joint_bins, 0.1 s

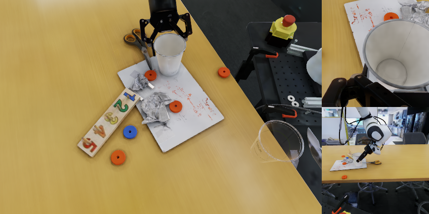R joints -14 28 -1 -115 42 111 35, 518 7 71, -16 69 -70, 98 22 0, 83. Camera 520 427 544, 3 -45 -89, -100 -4 -1

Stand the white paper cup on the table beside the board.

128 128 128 128 128 128 128 239
